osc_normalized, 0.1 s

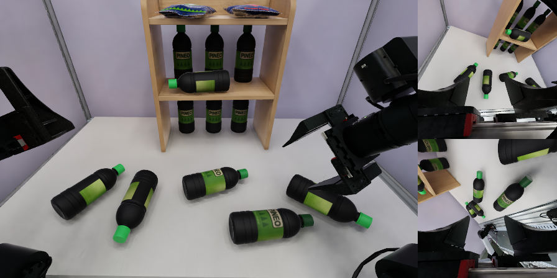R 178 -176 202, 53 31 -79, -65 -44 -61, 87. L 159 283 282, 98 -5 -21, 2 -94 35, 87. Camera -137 7 459, 84 0 -54, 0 -100 1

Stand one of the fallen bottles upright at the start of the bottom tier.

[-0.010, 0.013, -0.063, 0.000, 0.101, -0.065, -1.00, 0.000, 0.000, 0.000, 0.000, 0.000, 0.000, -1.00]
